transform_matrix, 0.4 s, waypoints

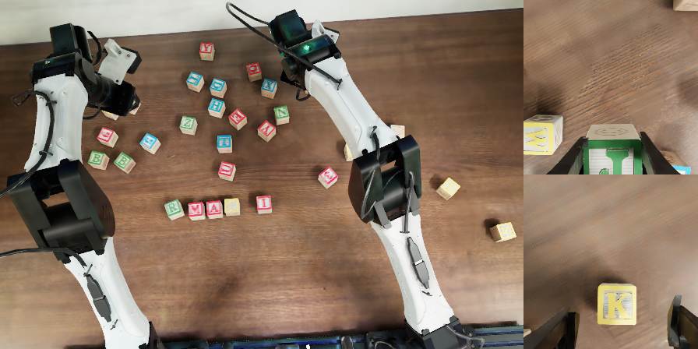R 569 -99 68, 43 -22 -87, -44 -90 1, 59. L 527 308 89, 34 -17 -93, -41 -91 2, 30. Camera 47 15 902, 34 2 -94, -5 -100 -4
right matrix: 0.787 -0.441 0.432 0.569 -0.382 -0.897 -0.221 -0.099 0.485 0.009 -0.875 0.068; gripper: 0.059
left matrix: 0.848 -0.411 0.336 0.527 -0.374 -0.911 -0.171 0.308 0.377 0.020 -0.926 0.089; gripper: 0.030

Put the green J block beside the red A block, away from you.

right matrix: 0.788 -0.441 0.429 0.569 -0.382 -0.897 -0.222 -0.099 0.483 0.011 -0.875 0.067
left matrix: 0.906 -0.170 0.387 0.389 -0.156 -0.985 -0.068 0.219 0.393 0.001 -0.920 0.121; gripper: 0.000
